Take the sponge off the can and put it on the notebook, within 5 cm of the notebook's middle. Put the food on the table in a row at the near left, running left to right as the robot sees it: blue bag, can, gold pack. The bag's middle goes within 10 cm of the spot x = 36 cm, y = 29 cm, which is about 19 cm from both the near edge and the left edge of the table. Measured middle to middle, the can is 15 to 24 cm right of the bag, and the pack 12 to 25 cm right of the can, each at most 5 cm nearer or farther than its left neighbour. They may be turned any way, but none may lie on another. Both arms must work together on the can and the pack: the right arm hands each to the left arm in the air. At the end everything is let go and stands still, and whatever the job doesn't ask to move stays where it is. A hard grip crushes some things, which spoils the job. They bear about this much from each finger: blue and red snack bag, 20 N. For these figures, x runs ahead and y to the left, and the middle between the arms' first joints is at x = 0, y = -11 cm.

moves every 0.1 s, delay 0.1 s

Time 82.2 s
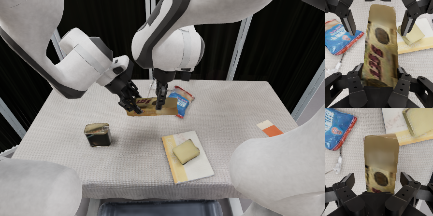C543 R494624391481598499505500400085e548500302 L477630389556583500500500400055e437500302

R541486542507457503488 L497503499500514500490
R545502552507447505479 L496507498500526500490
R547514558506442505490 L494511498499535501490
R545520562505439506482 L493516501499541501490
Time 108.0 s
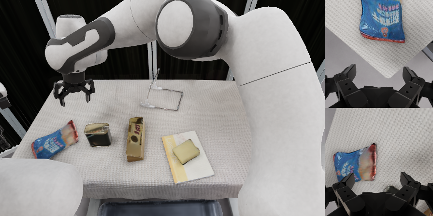C543 R409635399478597488581524553085e519539344 L363635354499600499568500426084e417500280

R495496503 L501496499
R498499502 L501496500
L501497501
hold
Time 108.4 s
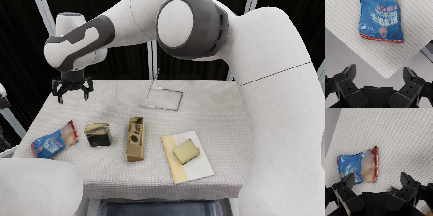C543 R408633400476596489581526552085e519539344 L363634353500600499568500426084e418500278

R499502499
R499502499
R499502499 L499502500
R499502500 L499502500
R500502500 L499502500
L499502500
L498501500
L498501500
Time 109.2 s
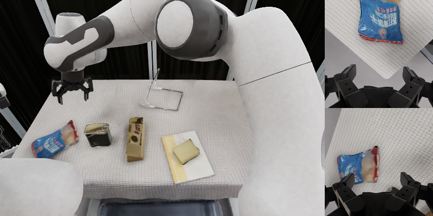C543 R407634400476596489581526552085e519539344 L364634353500600500568500426084e418500277

L498501500
L498501500
L498501500
L498501500
L498501500
L498501500
L498501500
L498501500
L498501500
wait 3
L499500502
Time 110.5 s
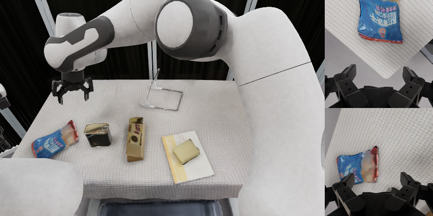C543 R407634400476597489581526552085e519540344 L364634353500600500568500426084e418500277

hold
hold
hold
hold
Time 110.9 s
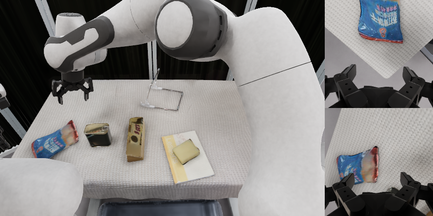C543 R407634400476597489581526552085e519540344 L364634353500600500568500427084e418500278

done
